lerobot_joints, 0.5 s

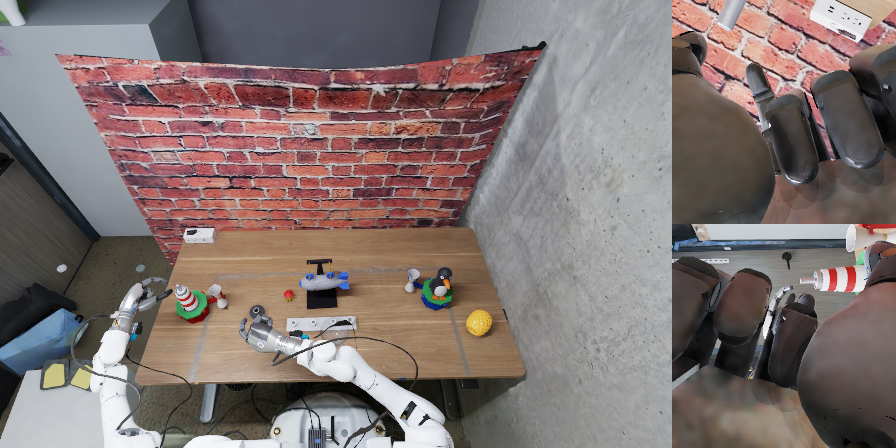R joints -39 -21 -50 -125 -125 29 7, 431 228 266, 92 27 -29, 10 -86 -50, 49, tips -71 -134 230, -66 -195 230, -30 -140 134, -6 -137 140, 10 -146 127. L joints 55 53 -14 -58 -11 -27 -20, 579 578 243, 51 -68 -53, 78 62 -3, 34, tips -61 149 219, -59 192 219, -28 154 120, -7 157 116, 12 162 110. Camera -71 -41 1339, 65 0 -76, -2 -100 -1
{"right_j1.pos": -38.7, "right_j2.pos": -21.1, "right_j3.pos": -50.3, "right_j4.pos": -125.5, "right_j5.pos": -125.0, "right_j6.pos": 29.0, "right_j7.pos": 6.6, "right_grip.pos": 51, "right_thumb_x.pos": -70.7, "right_thumb_y.pos": -134.3, "right_thumb_z.pos": 230.2, "right_index_x.pos": -66.0, "right_index_y.pos": -194.9, "right_index_z.pos": 230.4, "right_middle_x.pos": -29.6, "right_middle_y.pos": -139.6, "right_middle_z.pos": 133.9, "right_ring_x.pos": -6.0, "right_ring_y.pos": -137.1, "right_ring_z.pos": 139.5, "right_little_x.pos": 9.7, "right_little_y.pos": -146.1, "right_little_z.pos": 127.0, "left_j1.pos": 54.6, "left_j2.pos": 52.8, "left_j3.pos": -14.4, "left_j4.pos": -57.7, "left_j5.pos": -10.7, "left_j6.pos": -27.0, "left_j7.pos": -20.4, "left_grip.pos": 36, "left_thumb_x.pos": -60.6, "left_thumb_y.pos": 148.5, "left_thumb_z.pos": 218.5, "left_index_x.pos": -59.3, "left_index_y.pos": 192.5, "left_index_z.pos": 219.0, "left_middle_x.pos": -28.2, "left_middle_y.pos": 153.5, "left_middle_z.pos": 119.6, "left_ring_x.pos": -7.5, "left_ring_y.pos": 157.0, "left_ring_z.pos": 116.3, "left_little_x.pos": 11.9, "left_little_y.pos": 161.6, "left_little_z.pos": 110.1}

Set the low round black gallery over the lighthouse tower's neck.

{"right_j1.pos": -38.7, "right_j2.pos": -21.1, "right_j3.pos": -50.3, "right_j4.pos": -125.5, "right_j5.pos": -125.0, "right_j6.pos": 29.0, "right_j7.pos": 6.6, "right_grip.pos": 53, "right_thumb_x.pos": -70.6, "right_thumb_y.pos": -134.5, "right_thumb_z.pos": 230.1, "right_index_x.pos": -65.9, "right_index_y.pos": -194.5, "right_index_z.pos": 230.4, "right_middle_x.pos": -29.5, "right_middle_y.pos": -139.5, "right_middle_z.pos": 134.0, "right_ring_x.pos": -6.0, "right_ring_y.pos": -137.1, "right_ring_z.pos": 139.5, "right_little_x.pos": 9.7, "right_little_y.pos": -146.2, "right_little_z.pos": 127.0, "left_j1.pos": 62.6, "left_j2.pos": 56.2, "left_j3.pos": -13.8, "left_j4.pos": -73.7, "left_j5.pos": -5.2, "left_j6.pos": -23.5, "left_j7.pos": -18.5, "left_grip.pos": 63, "left_thumb_x.pos": -65.4, "left_thumb_y.pos": 139.1, "left_thumb_z.pos": 219.9, "left_index_x.pos": -64.5, "left_index_y.pos": 204.6, "left_index_z.pos": 220.1, "left_middle_x.pos": -28.2, "left_middle_y.pos": 153.4, "left_middle_z.pos": 119.8, "left_ring_x.pos": -7.5, "left_ring_y.pos": 157.0, "left_ring_z.pos": 116.3, "left_little_x.pos": 11.8, "left_little_y.pos": 161.6, "left_little_z.pos": 110.1}
